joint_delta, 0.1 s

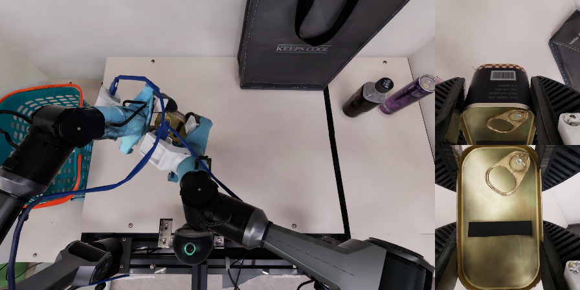R joints 65 97 -72 -55 45 34, 305 64 322, 73 24 -64, 66 -50 56, 53. L joints -19 81 -67 -19 50 -63, 330 108 330, 40 -41 -82, 66 -49 57, 53. Camera 122 -20 838, 27 0 -96, 0 -100 0

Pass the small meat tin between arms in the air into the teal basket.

R500500500500500502459 L501502497501506505459
